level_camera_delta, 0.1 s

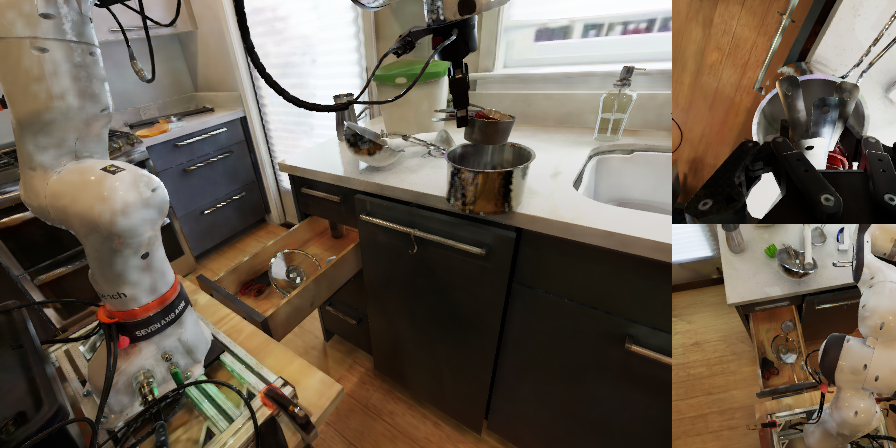R 224 178 659, 15 99 1, 27 -5 96, 47. Camera 366, -7 50 86, 99 13 0

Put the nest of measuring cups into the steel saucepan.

R514494503502496500460
